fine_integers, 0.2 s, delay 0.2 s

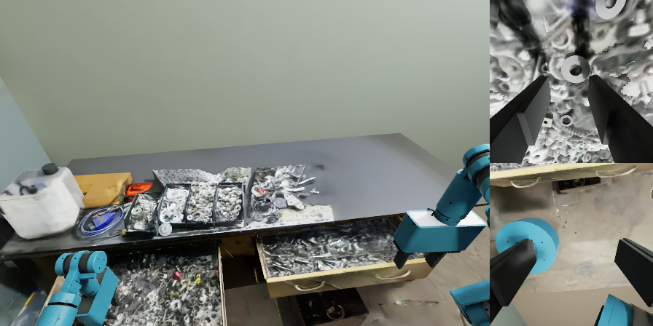R 376 -416 182, -1 -1 -100, 4 -100 1, 72. L 411 446 -163, 4 -7 -100, 100 6 3, 33. Base. Camera 54 -2 707, 81 0 -58, 0 -100 0
37587,-41649,18176,31341,602,-181,7200,41120,44635,-16304,21022,22325,-425,3350,0,0,0

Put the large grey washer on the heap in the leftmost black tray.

37587,-41633,18157,31347,622,-185,7200,41566,45120,-16307,21216,21761,-389,3440,-6,0,-4
